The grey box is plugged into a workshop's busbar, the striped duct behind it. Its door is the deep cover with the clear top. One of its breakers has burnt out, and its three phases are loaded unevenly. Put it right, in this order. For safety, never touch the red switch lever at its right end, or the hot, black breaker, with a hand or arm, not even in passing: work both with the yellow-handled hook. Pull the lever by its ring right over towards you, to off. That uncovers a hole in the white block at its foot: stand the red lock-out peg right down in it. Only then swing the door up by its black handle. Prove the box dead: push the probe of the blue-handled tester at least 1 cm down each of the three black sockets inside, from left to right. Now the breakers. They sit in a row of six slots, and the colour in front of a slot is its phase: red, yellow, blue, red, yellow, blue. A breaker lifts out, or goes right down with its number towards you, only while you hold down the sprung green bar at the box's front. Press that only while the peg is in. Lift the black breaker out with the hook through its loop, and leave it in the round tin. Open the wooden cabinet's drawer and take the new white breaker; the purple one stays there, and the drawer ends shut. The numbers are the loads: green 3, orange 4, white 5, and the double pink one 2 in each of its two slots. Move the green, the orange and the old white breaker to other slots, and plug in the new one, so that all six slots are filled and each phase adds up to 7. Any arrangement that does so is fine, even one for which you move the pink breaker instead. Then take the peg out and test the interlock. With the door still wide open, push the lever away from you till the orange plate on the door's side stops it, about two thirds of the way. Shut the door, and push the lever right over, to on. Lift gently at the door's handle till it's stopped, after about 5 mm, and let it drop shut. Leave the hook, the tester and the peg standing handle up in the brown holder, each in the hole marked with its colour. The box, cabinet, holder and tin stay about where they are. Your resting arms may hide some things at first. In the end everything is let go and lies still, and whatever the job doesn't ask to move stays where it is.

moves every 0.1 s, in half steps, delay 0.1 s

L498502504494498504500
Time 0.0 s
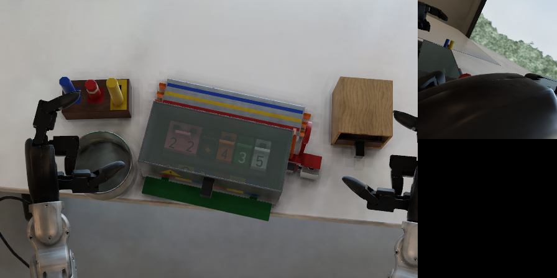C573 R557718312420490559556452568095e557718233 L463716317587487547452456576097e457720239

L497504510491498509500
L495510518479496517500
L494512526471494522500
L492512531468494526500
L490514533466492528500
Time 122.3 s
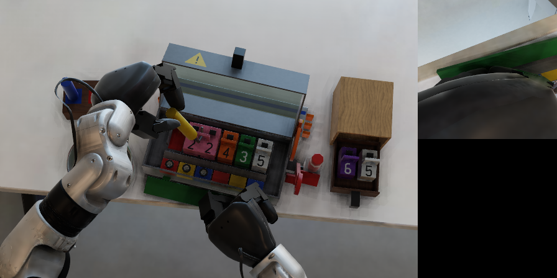C573 R513752300498579561408474531000e560714250 L490715322569570482517508598015e449698272

R494506496 L507506518470512506490
R494506496 L505508516468510506490
R492506497 L502508504472510506490
R492506495 L499506492476508506490
R494508494 L497496480488504503490
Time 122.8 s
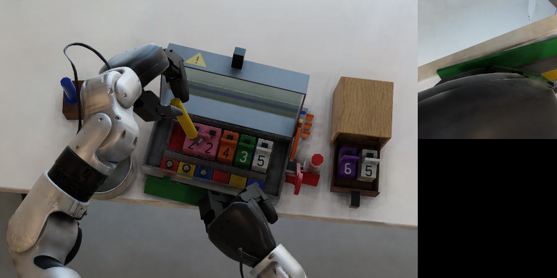C573 R513752300498579561408474531000e560714250 L491715325563569464523528593015e452692278

R494506496 L496486474498502498490
R492506497 L496468470514496495490
R492506495 L498456468521492491490
R494506496 L502450474527492490490
R492506497 L507452480525492490490
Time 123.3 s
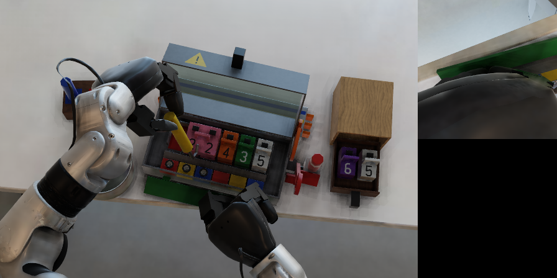C573 R513752300498579561408474531000e560714250 L489712319565569467522524594015e449692275

R492506495 L522462493514498495490
R494506494 L534474502500504500490
R494506496 L555494510484512505490
R492506497 L561510512476514508490
R492506495 L541514509480510507490
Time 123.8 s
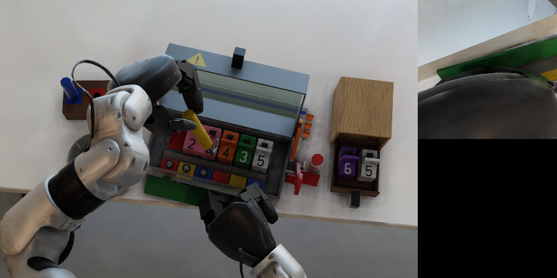C573 R513752300498579561408474531000e560714250 L498706318565569467526521594015e452690278

R494506494 L530520506482508507490
R494506496 L530520504484508505490
R492506497 L534518504486508503490
R492506495 L520510503492504503490
R494506494 L512510501496504502490
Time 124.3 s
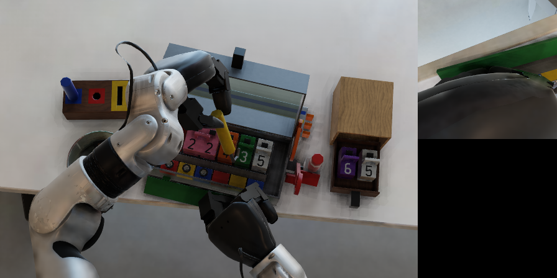C573 R513752300498579561408474531000e560714250 L505710319559567455530533589015e460688282

R494506496 L508512501496504500490
R492506497 L510512501
R492506497 L508514501
R494506494 L508512499
R494506494 L506512500
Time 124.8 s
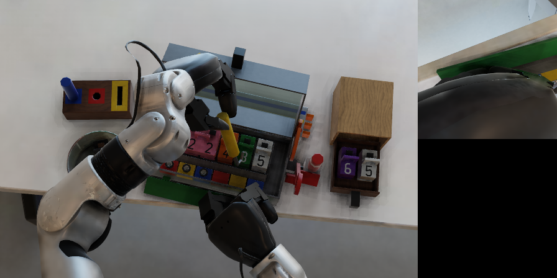C573 R513752300498579561408474531000e560714250 L507713320558566453532535588015e462689283

R492506497 L504512502
R492506497 L502510502
R494506496 L502506502
R494506496
R492506495
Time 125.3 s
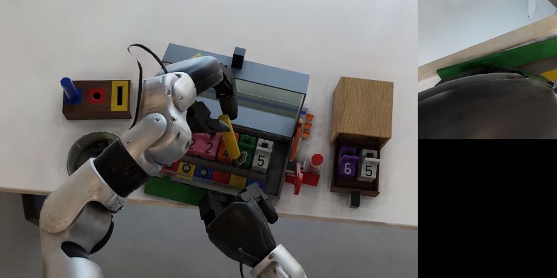C573 R513752300498579561408474531000e560714250 L507716320558566453532535588015e463690282

R492506497
R494506496
R494506494
R492506497
R492506497
R494506494
R494506496
R492506497
R494506496
R494506494
R492506495 L500498502498502502490
R492506495 L500500504
R492506497 L503502510
R494506494 L503502514496502500490
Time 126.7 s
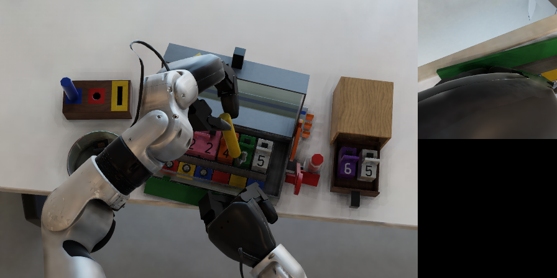C573 R513752300498579561408474531000e560714250 L508716320558566452532536588015e463690283

R494506494 L503500518
R492506497 L503502520
R492506497 L503502520
R494506494 L503500522502500500490
R494506496 L499498510508496497490
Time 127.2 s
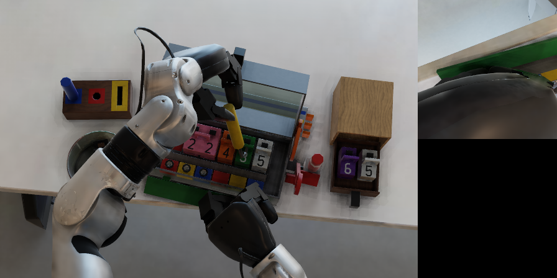C573 R513752300498579561408474531000e560714250 L509716324557566450533537587015e466688284

R492506497 L496494500514494495490
R494506496 L493490488520492493490
R494506496 L493488484524492492490
R492506495 L493484482526490492490
R492506495 L493482482526490492490
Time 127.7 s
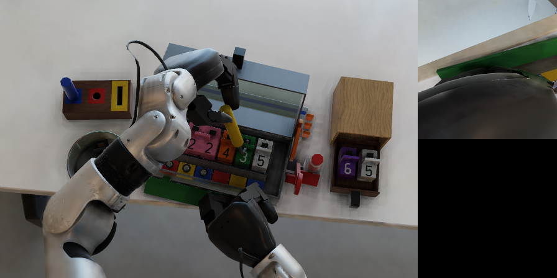C573 R513752300498579561408474531000e560714250 L508716323562568460531526592015e463692282

R494506496 L493480482526488492490
R494506496 L491480485526488492490
R492506495 L493472486522490495490
R492506495 L491464491520492495490
R494506496 L494452496512494497490
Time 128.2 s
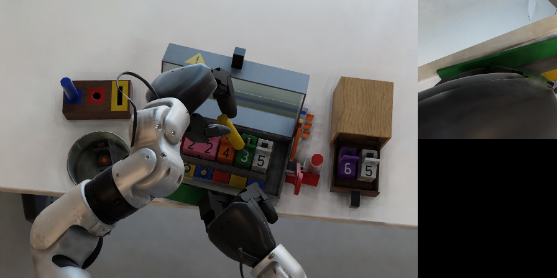C573 R513752300498579561408474531000e560714250 L507712318567570475526510596015e458696278

R494506494 L494442500508496497490
R492506495 L492442501
R494506496 L488448501500496500490
R494506496 L476466502498492498490
R492506497 L466480504498490498490
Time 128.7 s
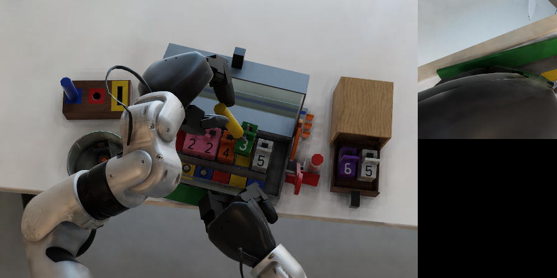C573 R513752300498579561408474531000e560714250 L506700318568571480523505597015e457690280

R494506496 L454490507500490498490
R494506496 L446494509500490498490
R492506495 L437496514500494498490
R492506495 L431496516
R494506496 L429496519
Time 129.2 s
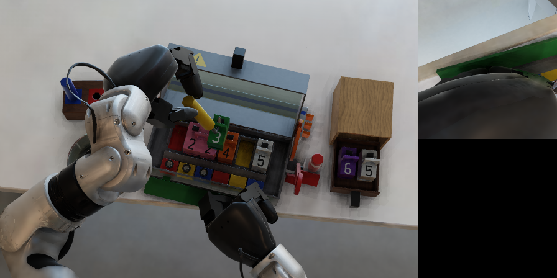C573 R513752300498579561408474531000e560714250 L495698320569570484517506598015e450689278

R494506496 L437498516
R494506494 L455496513
R492506495 L463502510
R492506497 L466506508
R494506496 L472508508
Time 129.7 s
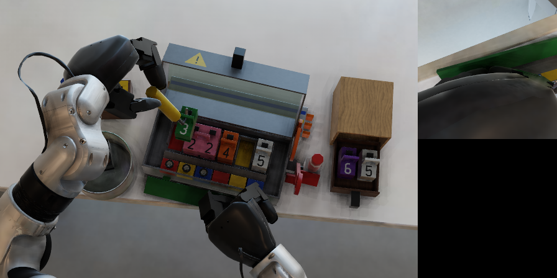C573 R513752300498579561408474531000e560714250 L484699323569570483518506598015e444689274

R494506494 L482510505
R492506495 L486514503
R492506495 L488516503
R494506496 L490516503
R494506496 L492510503
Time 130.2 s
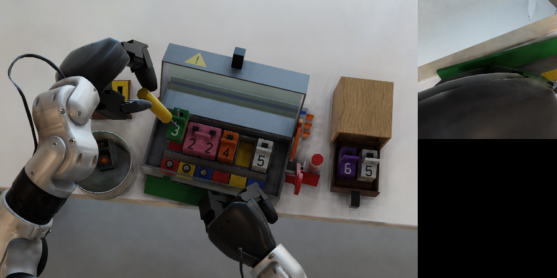C573 R513752300498579561408474531000e560714250 L481702324569570483518506598015e443691272

R492506495 L494510502
R492506495 L494512502
R494506496 L494510500
R494506496 L494504500
R492506495 L494500502
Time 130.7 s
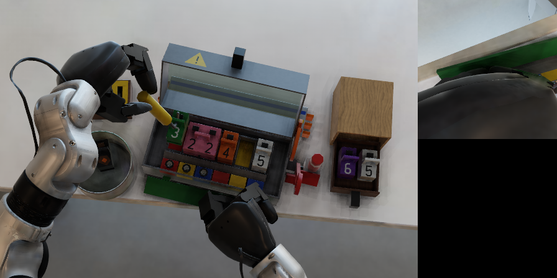C573 R513752300498579561408474531000e560714250 L481704324570570483518506598015e443692271

R492506495 L494500502
R494506496 L494500502
R494506496 L494500500
R492506495 L496502500
R492506495
R494506496
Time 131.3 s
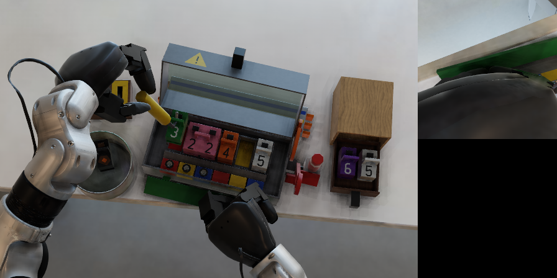C573 R513752300498579561408474531000e560714250 L481704324570569483517506598015e443692271

R494506496
R494506494
R494506496
R494506496
R494506494
R494506494 L500502500
R494506496 L500504498500498500490
R492506497 L500514498
R494506496 L502522496
R494506494 L502526498
R494506496 L504524500
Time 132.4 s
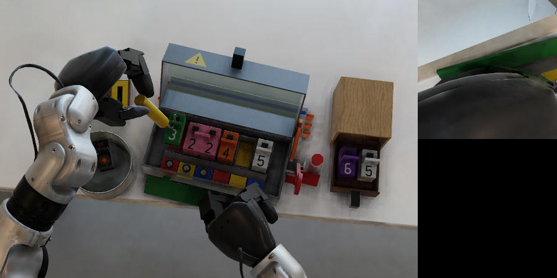C573 R513752300498579561408474531000e560714250 L480708324570570485515506599015e443694270

R494506496 L504514502
R492506495 L502514502
R494506496 L500516502
R494506496 L502516500
R492506495 L502516500
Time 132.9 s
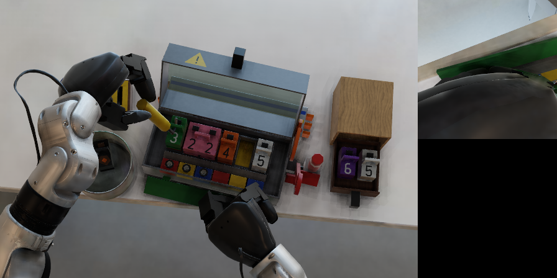C573 R513752300498579561408474531000e560714250 L480711324570570485516505599015e443696269

R494506494 L502516500
R494506496 L502516500
R492506495 L502514500
R494506496 L502512500
R494506496 L502508500
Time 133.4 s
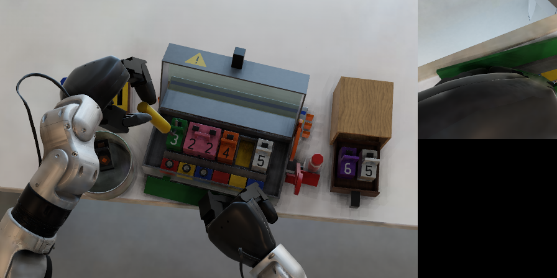C573 R513752300498579561408474531000e560714250 L480714324570570485516505599015e443697268

R494508494 L502506500
R494506494 L502506500
R494506496 L502506500
R494506496 L502504498
R494506494 L502504498
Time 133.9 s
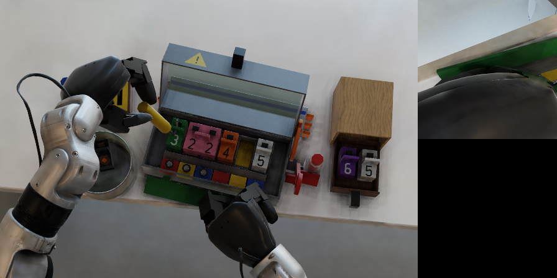C573 R513752300498579561408474531000e560714250 L480714324570570485516505599015e443697268

R494508494
R494506496
R494506496
R494506494
R494506494
R494506494
R494506496
R494506496 L500500504496502502490
R494506494 L503500508492504503490
R494506494 L503502516482506505490
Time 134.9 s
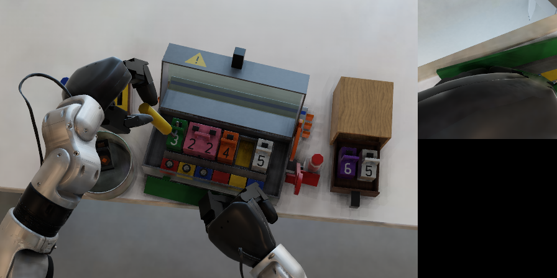C573 R513752300498579561408474531000e560714250 L481715324570570483517507598015e444697269

R492506495 L503504520474510506490
R492506495 L503508520470510508490
R494508494 L501512518468510508490
R494500494 L498510502472510506490
R492492497 L491506489478508505490
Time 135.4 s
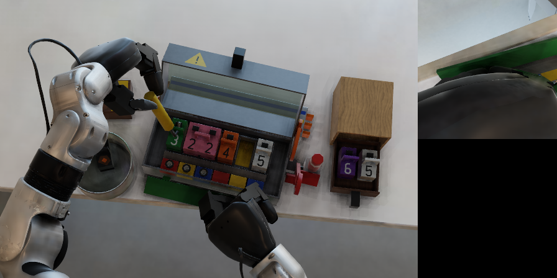C573 R513752300498580561408474531000e561714250 L482715328564569466523525594015e448692275

R494470494 L490492475492502503490
R494450494 L492476472504498498490
R495440492496502504514 L496460468520494493490
R497444486495504508506 L498448468529490488490
R499436486493510518505 L493448484532486494490
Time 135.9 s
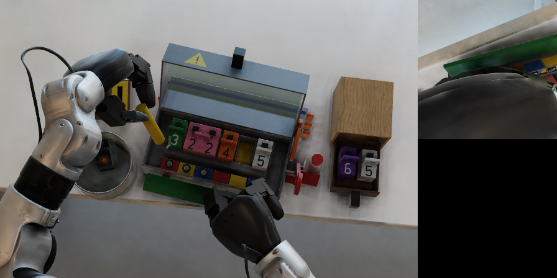C573 R516745300501582557409477535000e565711251 L479713322564570467522526594015e445691273

R507434488492518525505 L490452499528486500490
R517434489488524529506 L478472527521482513490
R523436486486528531506 L467490546516478523490
R527442490486530533507 L458510561514474529490
R530446492486530533507 L454526565512472533490
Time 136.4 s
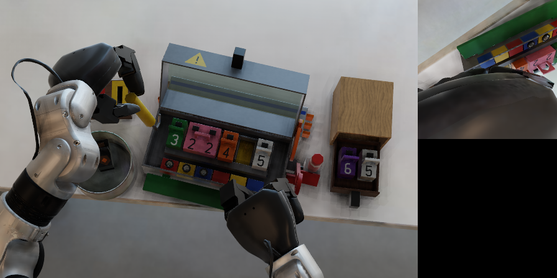C573 R521734297498587549421469552001e570707249 L476707326561578487510509599015e443690272

R518464497491518523507e510490501 L465520544508480524490
R520468499489518523509e512488501 L467524542508480524490
R528470498486522525508 L465532546510480525490
R538470500484528529510 L467538546510482523490
R542470505484530531509 L470538536507484520490
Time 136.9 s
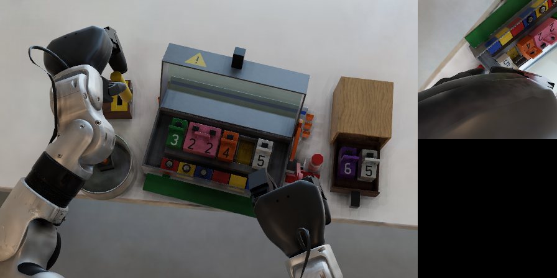C573 R529727296492591541438463570005e574705247 L470714336546589500493503600015e448690275

R543478509484530531511 L481530521505490512490
R545482511484530531510 L487522513502496506490
R545488515484530531511 L490510507
R547490517484530531510 L494504504
R548498523484530531509
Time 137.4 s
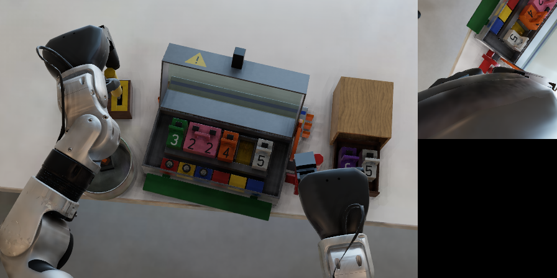C573 R540725298483593531465465587012e577701245 L467720339540591504488500599015e450692276

R548502525486530531507
R550508531486530529506
R552510535486530527505
R553516539486530527505
R551520539486528527505
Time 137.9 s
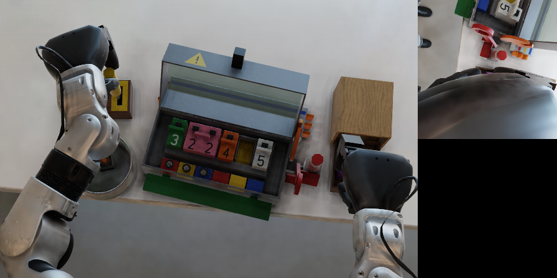C573 R552728303470592524494473596015e578701243 L467720339540592504488500599015e450692276

R534514528491520519505
R528512526493516514505
R522508525495514512505
R520510525495512514505
R515506521497510512505
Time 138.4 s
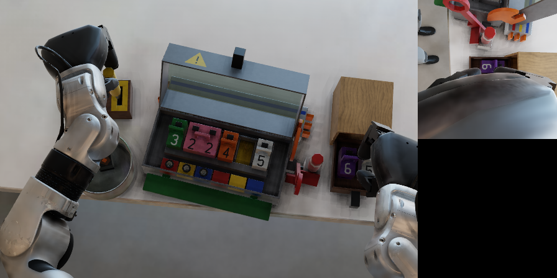C573 R559733308462590521512483598015e577702244 L466720339540592504488500599015e450692276

R511504519499508510505
R505498516500504506505
R505498514502504506500
R503498516502504506500
R505498518500504506500
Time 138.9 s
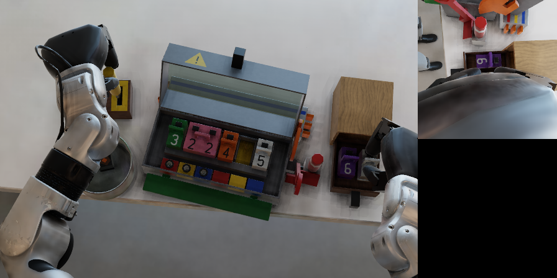C573 R562736310459589520519487597015e576703245 L466720340540591505488500599015e450692276

R505498518500504506500
R503496514500504506500
R499494510
R497490508
R495490508
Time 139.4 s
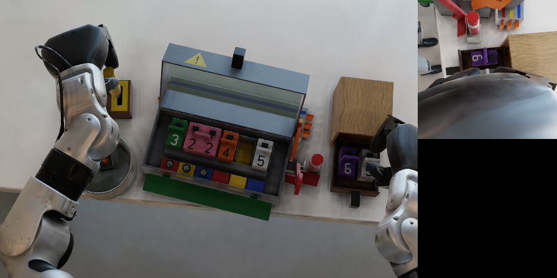C573 R564737312457588520523489597015e575703247 L466720340540591505488500599015e450692276

R495490508
R494492506
R496494504
R498496502
hold
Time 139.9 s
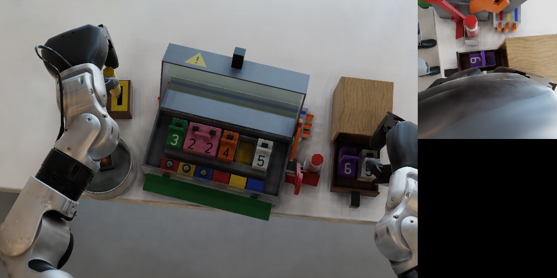C573 R564736313457588521523488597015e575703247 L466720340540591505488500599015e450692276

hold
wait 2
R500508500 L502502498
R500514498 L502506496
R500526498 L502506496498500500490
R502536496 L504508494
